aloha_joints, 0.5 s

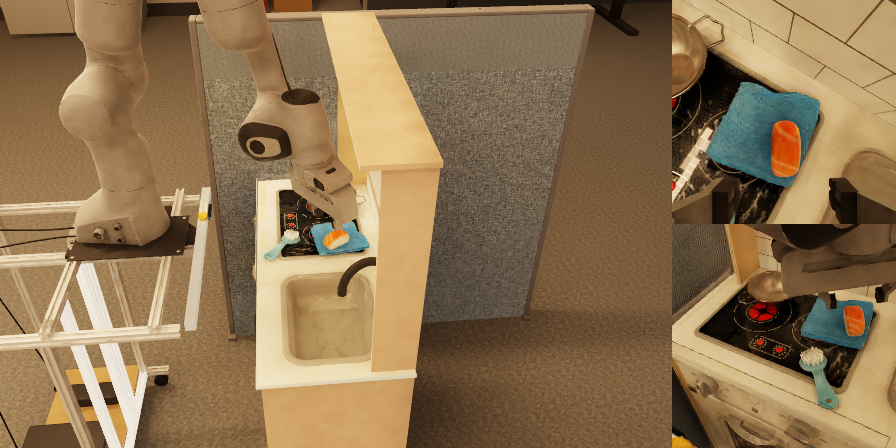R joints -9 14 0 -157 9 181 -3, 415 -80 87, 17 -3 -98, 49 -86 11, 58. Camera 326 -1119 843, 8 80 -60, 99 -10 0
[-0.162, 0.243, 0.002, -2.734, 0.148, 3.153, -0.048, 0.74]

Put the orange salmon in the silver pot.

[-0.166, 0.381, 0.022, -2.659, 0.157, 3.218, -0.042, 0.76]
